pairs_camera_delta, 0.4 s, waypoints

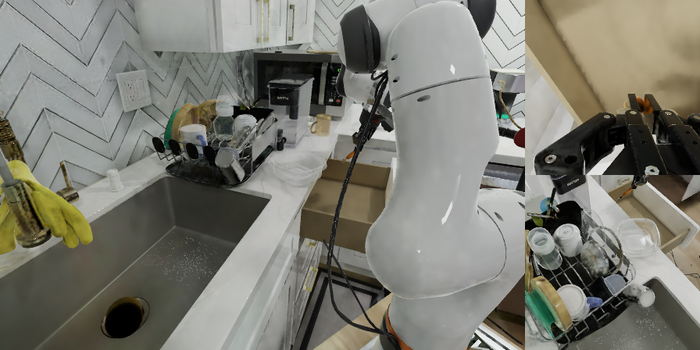R 368 -102 1050, -8 74 67, -74 40 -53, 13. Camera 426, 0 -89 -46

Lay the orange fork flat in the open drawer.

position x=-20 y=+93 z=+152 rotation rx=+19.9 ry=-20.9 rz=-8.0 grip=-13
